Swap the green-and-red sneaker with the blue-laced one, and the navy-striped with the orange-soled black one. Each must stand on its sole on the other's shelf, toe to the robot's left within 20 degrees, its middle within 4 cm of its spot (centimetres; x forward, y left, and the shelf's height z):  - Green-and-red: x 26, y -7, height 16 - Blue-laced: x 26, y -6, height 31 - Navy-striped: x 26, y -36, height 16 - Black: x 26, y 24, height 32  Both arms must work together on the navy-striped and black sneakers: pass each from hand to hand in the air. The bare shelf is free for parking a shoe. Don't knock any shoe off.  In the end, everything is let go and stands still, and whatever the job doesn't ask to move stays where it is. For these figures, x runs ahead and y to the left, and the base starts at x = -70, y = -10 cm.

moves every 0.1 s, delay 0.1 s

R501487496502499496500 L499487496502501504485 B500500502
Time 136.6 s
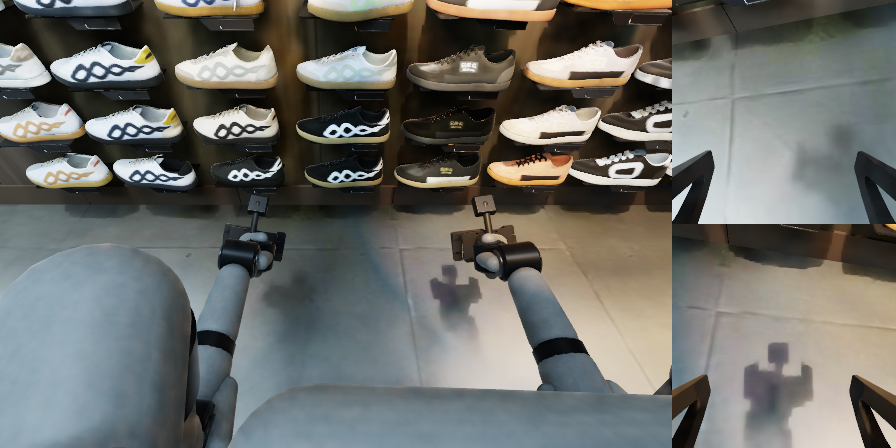C547 R585654382510565575598483502089e576603263 L452657384491566575598519495089e457604266

R503473493504498491500 L498473493504502509484
R505456488506498486500 L496457488506503514491
R507449484506498483500 L495452483506503517500
R507446482507497481500 L495448481506503519500e489503475
R508446481507497480500e514499479 L496447482506503519500e490501477
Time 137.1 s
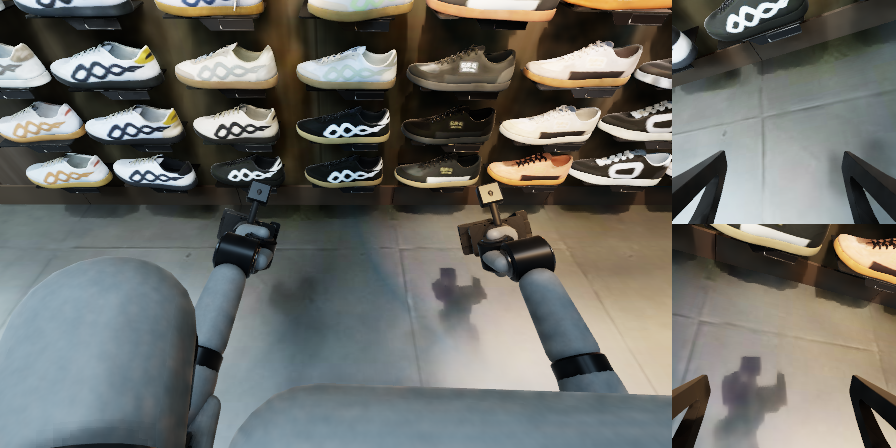C547 R587637378519556581594465503089e581604256 L451638380483556581593537494073e452604259

R507447481506497481500e514498480 L498447482507504517500
R503447481506496483500 L498447482507505517500
R504446482506496482500 L495447482506504519500
R504445482507496481500 L497446483506503519500e478490487
R504445482507497481500 L497444483507504519500e479488488
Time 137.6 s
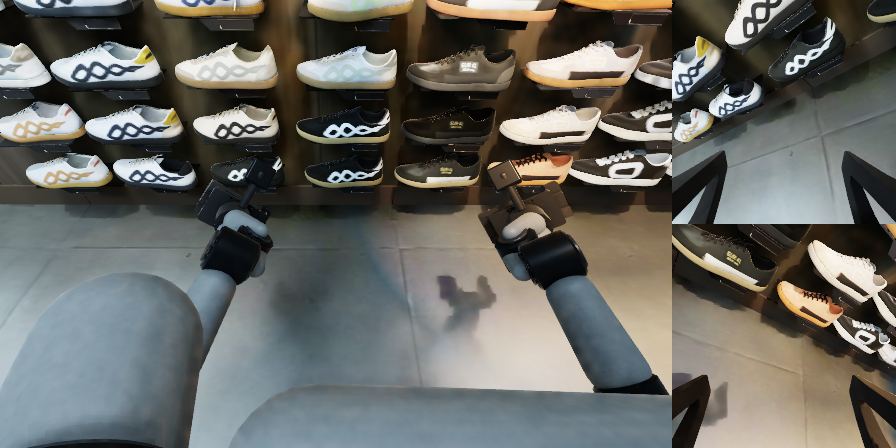C547 R590609369530539587578437502089e592600248 L449610372473539588576564495073e441600251

R505445482507497481500e562445507 L499446483507505517500
R506447489508499480500e553438510 L497450489507502519500
R507461493505499484500e529450502 L493461492505501516500e465446504
R501478493502498495500 L500474493503503506500
R501471493504498491500 L500474493504502508500
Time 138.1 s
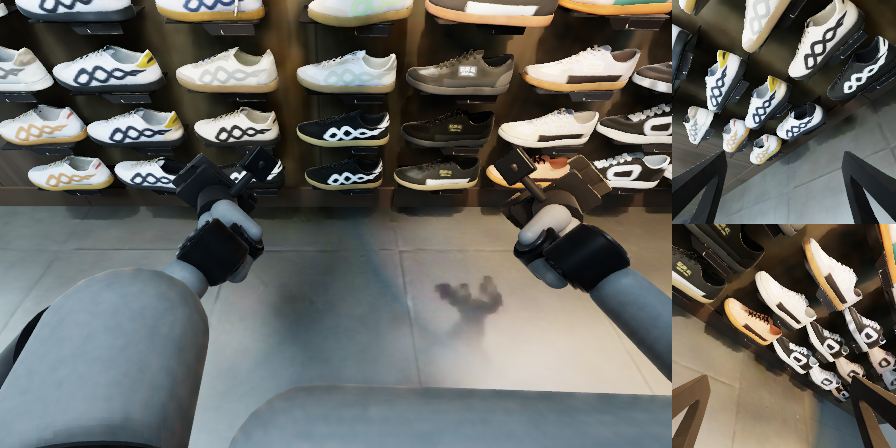C547 R593592365535523591558419498089e610585250 L449592369469521593557582500073e426586255

R502472493504499492500 L499475493503501507500
R499477494502498497500 L501480495501502502500
R500471493504499492500 L500473493503502507500
R502471493504499492500 L500474491502502507500
R500478495501498497500 L501482494501502503500
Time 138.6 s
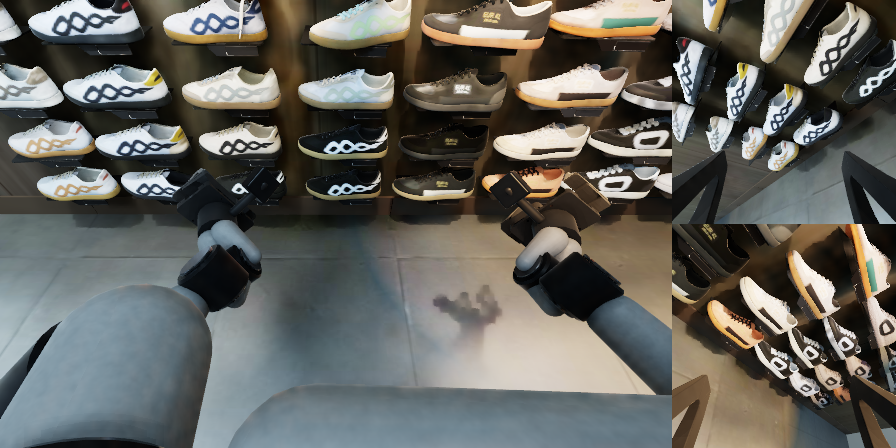C547 R591596358535515592548413496089e607588241 L446596362469514594549587503073e424589245

R501472493504499492500 L500472493504502508500
R502470491503499493500 L498472492503501507500e499472490
R502462492507499488500 L498462492506501512500
R501470491503498492500 L500469491503502507500
R501479493500498497500 L501481494500502503500
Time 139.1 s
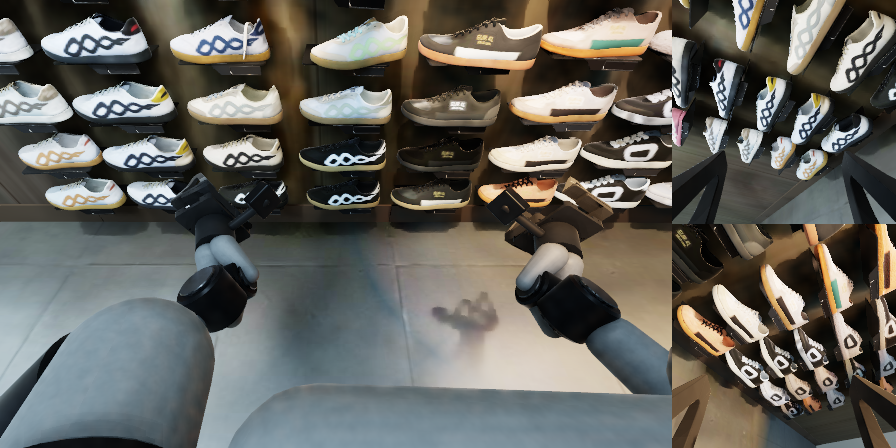C547 R589596357535506594537407492089e604588238 L443596361471505595538592507073e421588243

R502469493504498492500 L500471492503502507500
R501470492503498493500 L500472493503502507500e503475487
R502461491506498489500 L498463490506502511500
R500468491502498493500 L500472491502502507500
R502459490506498489500 L499463490505503511500
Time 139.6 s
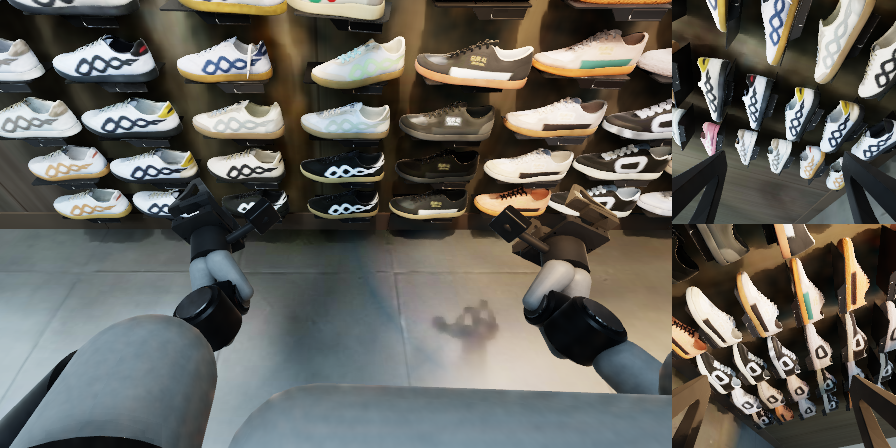C547 R590594353532498595525404489089e603586232 L442593358473497596527596511073e422587238

R500468490502498493500 L501470492502503507500
R501460489505498489500e461499463 L499462490504503511500e523486472
R499469491502498493500e457503464 L502472492502503507500e528492473
R507466485501501492500 L497466486502501509500
R496459491502493489500 L506460491502507511500
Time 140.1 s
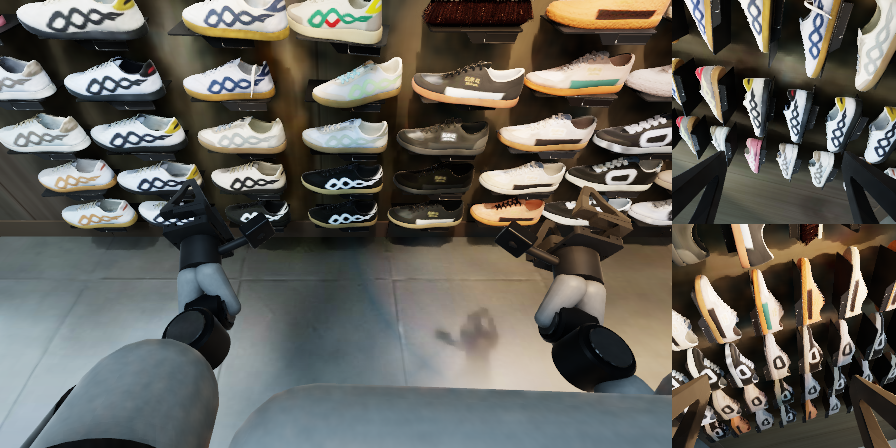C547 R594593348527487595509402484089e596596220 L446592354481485597512598517073e431594229

R500454493503492488500e452490480 L504455493502509513500e557497474
R489472504499487493500e483487497 L512473503498513507500e531494490
R487486513496485497500 L512487510496514503500
R483499519494483499500 L519499518495517502500
R482503521494483498500 L519507520494517502500
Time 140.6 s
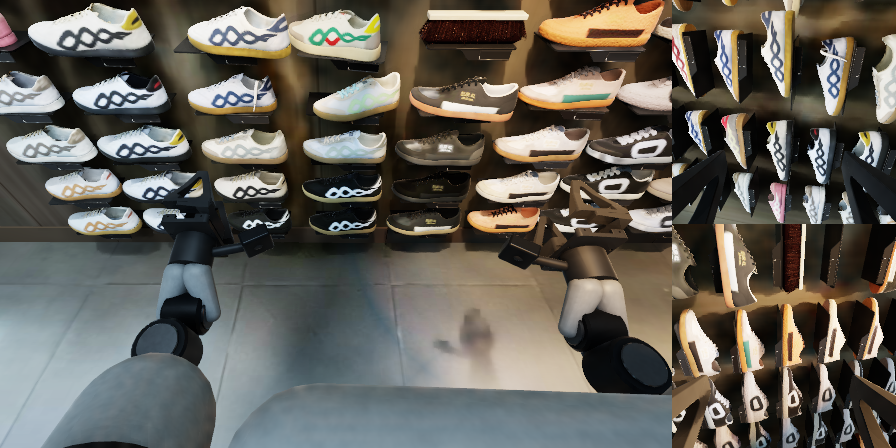C547 R588589350503486599501401486089e584600216 L450586353502484599502599516073e444600220

R481505522494483498500 L519509521493517502500
R483504521495484498500e518494524 L517507519494516502500e484495523
R489500514498490498500e509497517 L510503513497510502500e493498516
R490500511498492499500 L508503511497508501500
R489501511497491499500 L510505510497509501500
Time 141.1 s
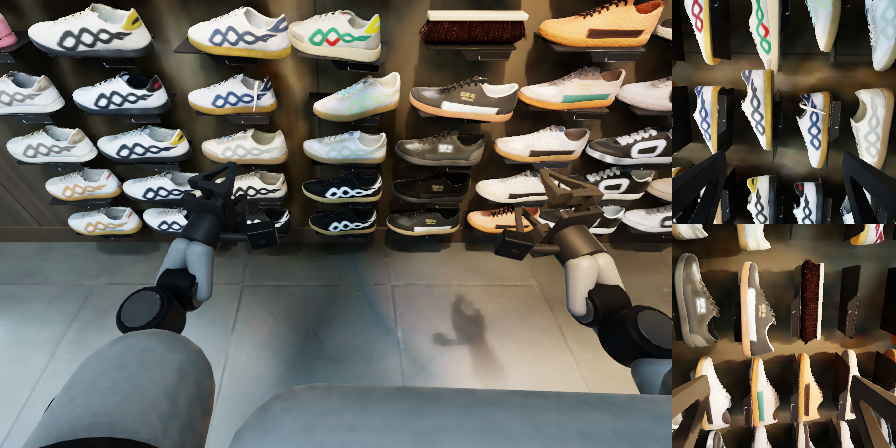C547 R581591358479494598501400494089e593598225 L458590362526492596502600507073e436597230

R489504512497491499500 L511506511497509501500
R490500510498492499500 L510503509498508501500
R493499506499495499500 L506502505498505501500
R495499505499496499500 L504502504498504501500
R494501505499495499500 L505504504498505500500
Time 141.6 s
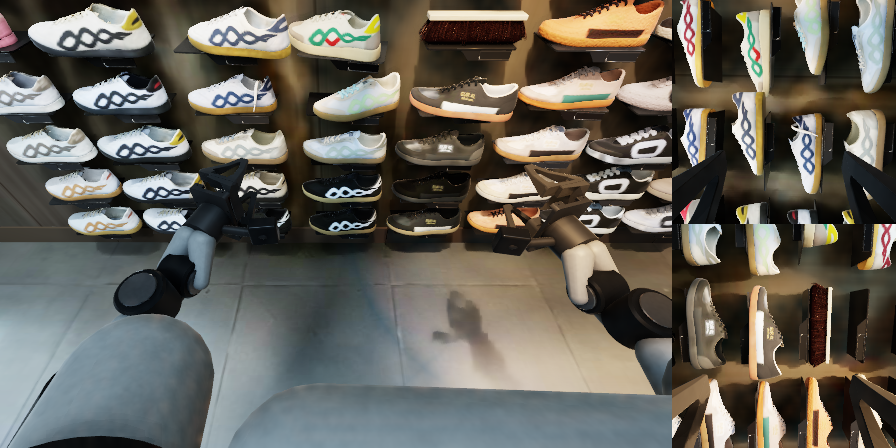C547 R578593362469498595500400498089e597596231 L461591366537496593501600504073e433595236

R493502506498495500500 L506504505498505501500
R493500507498495500500 L506503505498505501500
R492500506499494499500 L507503505498505501500
R496499504499496499500 L504503503498503501500
R498498502 L502501501
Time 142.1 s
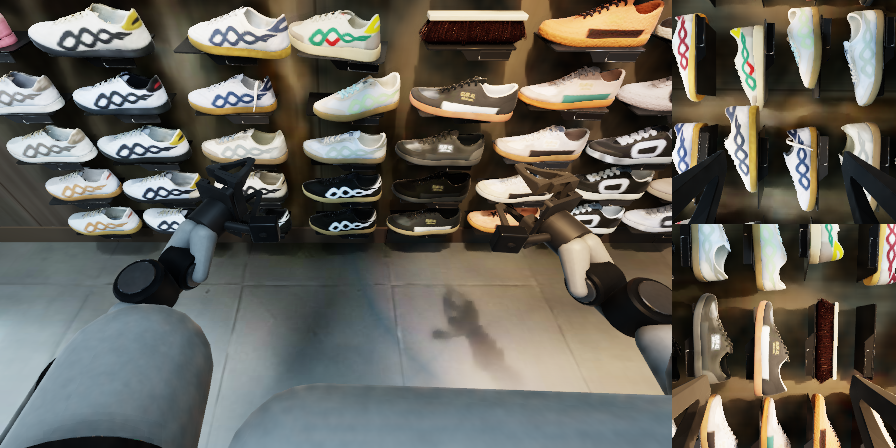C547 R576594365462500592500400500089e600594234 L464592368543499590500600501073e431593239

R498498501
R498498501
R498498501 L502501499
R498499501 L502501500
R498499500 L501500500
hold
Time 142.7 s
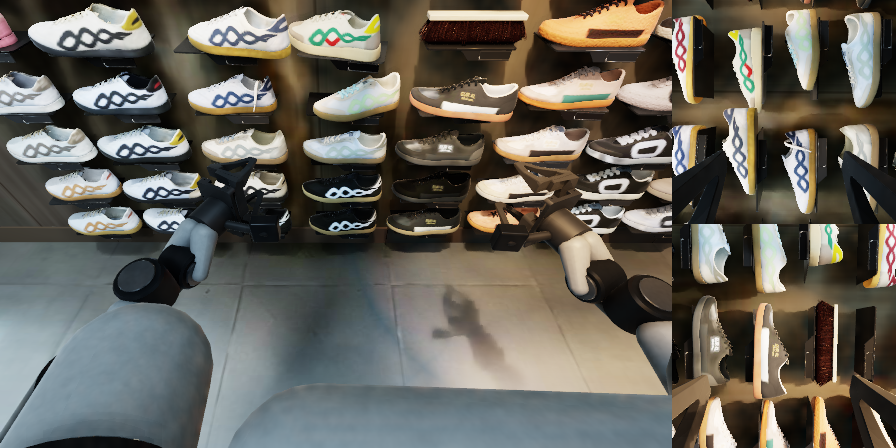C547 R575594365461500592500400500089e600594235 L464593368544499590500600501073e430593240

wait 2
B505502501
B510503501
B514505501
B517506501
B518507501
B518507502
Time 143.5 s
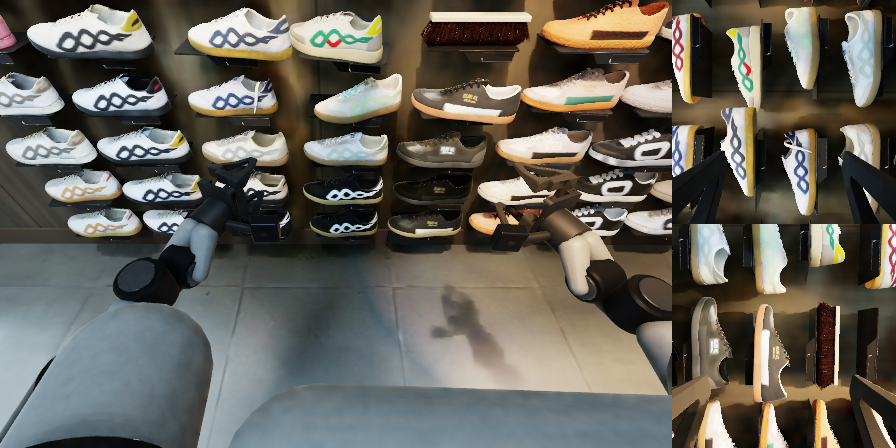C547 R575596365461501592500400501089e599596235 L463595369544500590500600500073e429595241

B518507501
B518507501
B518507501
B518507502
B518507502
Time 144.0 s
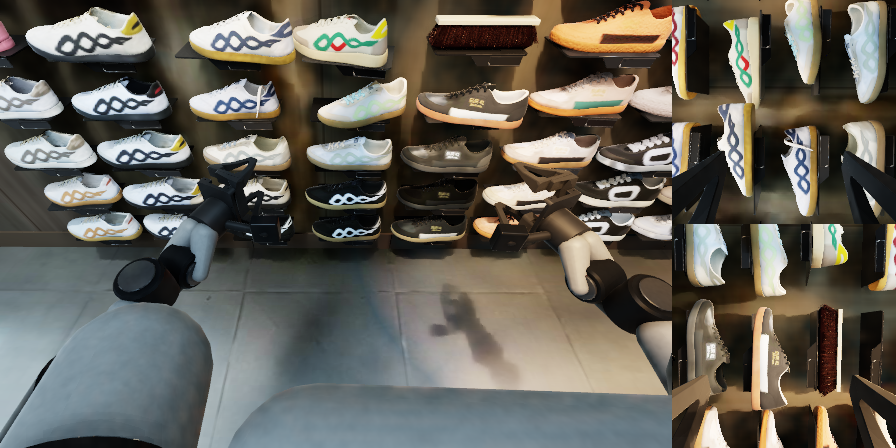C547 R575596368462501592500400501089e599596238 L464595372545500589500600500073e429595244

B519507502
B519507501
B519506501
B518506501
B518506501
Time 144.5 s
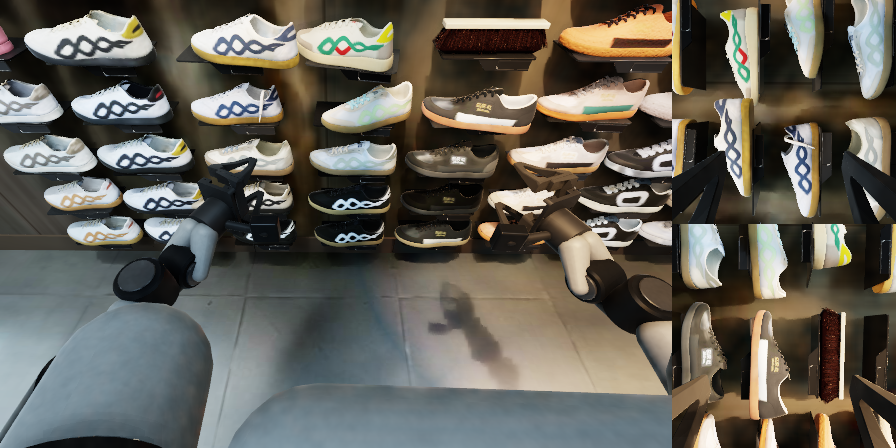C546 R574595367461501592500400501089e599595237 L463594370544500590500600500073e429594242

B518507502
B518507502
B518507502
B518507501
B518507501
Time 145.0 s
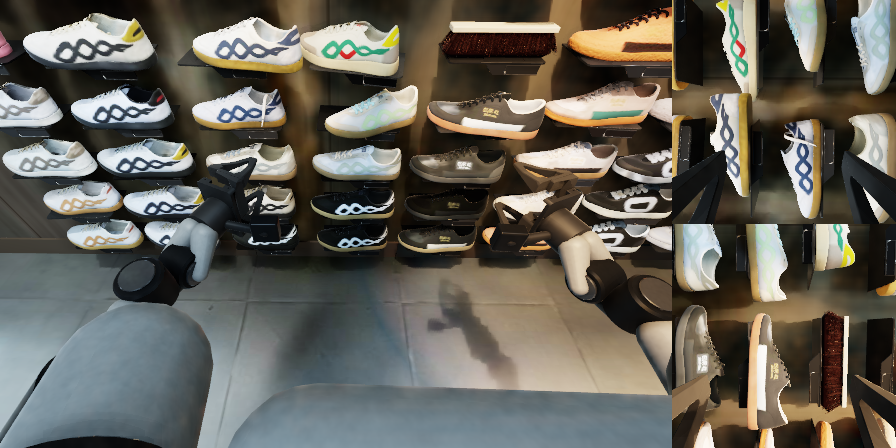C547 R576597366461501592500400501089e600597236 L465595370545500590500600500073e430596242

B518507501
B518507501
B518507502
B518507502
B518507501
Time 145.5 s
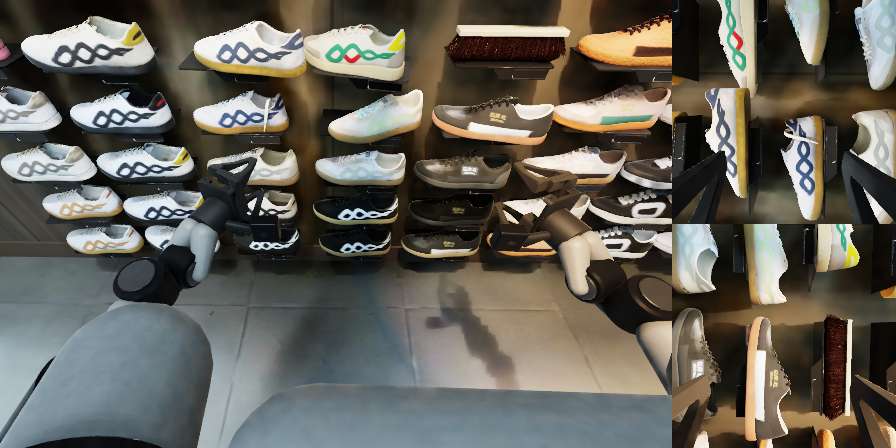C547 R576597365460501592500400501089e601597235 L465596367544500590500600500073e431596239

B518507501
B518506501
B519506502
B519506502
B519507501
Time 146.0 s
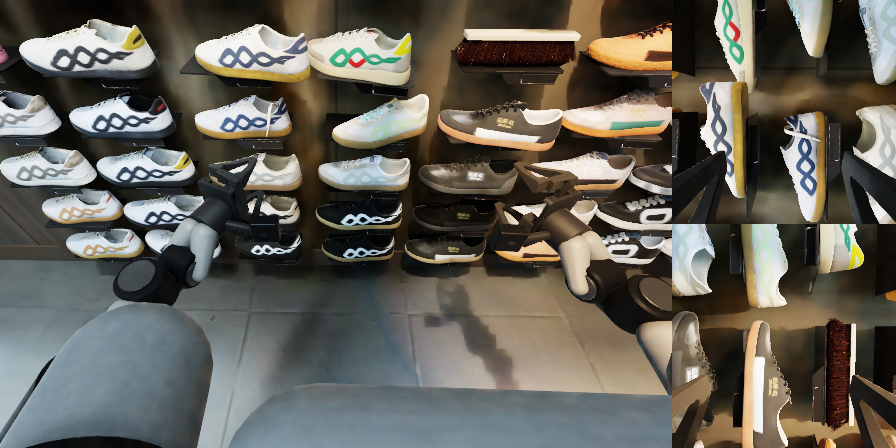C547 R574600369461501592500400501089e599600239 L463598373545500590500600500073e429599245

B518507501
B518507501
B518507502
B518507502
B518507501
